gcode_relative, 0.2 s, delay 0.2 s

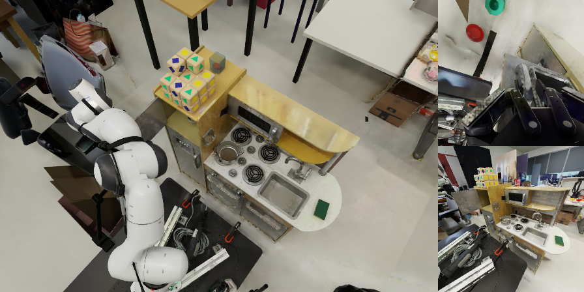R 324 559 333, 16 -30 -94, 87 49 -1, 31. Camera 90 -229 1515, 35 30 -89, 65 -76 0

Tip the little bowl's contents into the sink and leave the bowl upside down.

G91 G1 X0.2 Y-0.9 Z-0.6 A-0.1 B-0.3 C-0.1 S43.3
